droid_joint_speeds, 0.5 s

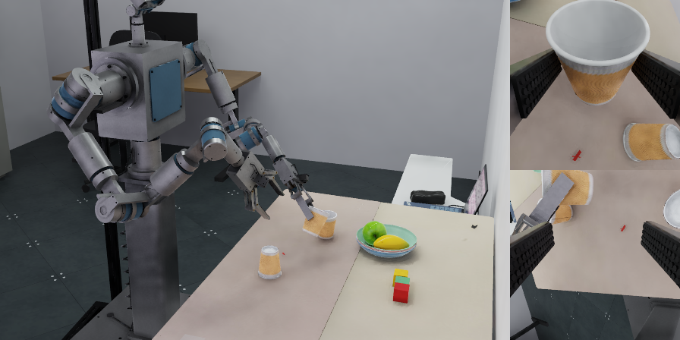R joints 139 -72 -96 -86 55 107 44, 521 -184 197, 30 54 -78, -25 -75 -62, 76. L joints -118 -95 157 -83 7 53 -81, 617 -77 124, 64 -50 -59, -16 -83 53, 63. Camera 1023 -1745 906, -32 88 -34, 94 34 0

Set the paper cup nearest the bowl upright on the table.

[0.71, -0.12, -0.82, 0.61, -0.19, 0.39, -0.97, 0.17, 0.08, -0.15, 0.26, 0.38, 0.59, 0.05, 0.49, 0.35]
